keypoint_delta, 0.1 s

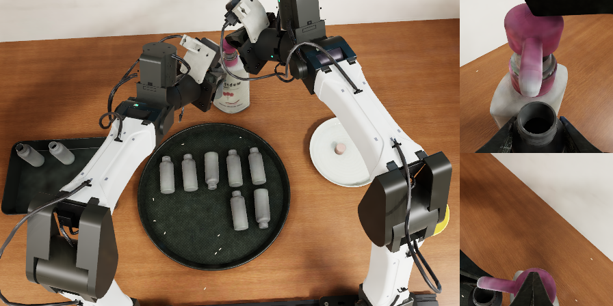R -11 625 494, -71 49 50, 57 0 82, 0. L -43 690 459, 57 49 66, 77 -5 -63, 30. Camera 891, -2 93 37, 100 2 0

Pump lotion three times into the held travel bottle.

R501545501507520486513522493 L500500500477501519523498481
